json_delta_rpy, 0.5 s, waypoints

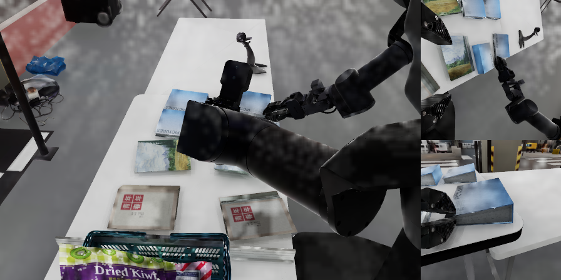R 255 -462 29, 72 -41 -56, -53 19 -83, 8. L 377 -11 280, -33 -73 -60, -91 41 1, 81. Camera 443 616 764, 2 -78 -63, -100 -3 0

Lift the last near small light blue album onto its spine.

{"right": {"position": {"x": -6.0, "y": 12.1, "z": 11.1}, "rotation": {"roll": 0.1, "pitch": 0.5, "yaw": -0.1}, "grip": 0.00}, "left": {"position": {"x": 0.0, "y": -0.1, "z": 0.1}, "rotation": {"roll": -0.1, "pitch": 0.2, "yaw": 0.0}, "grip": 0.82}}
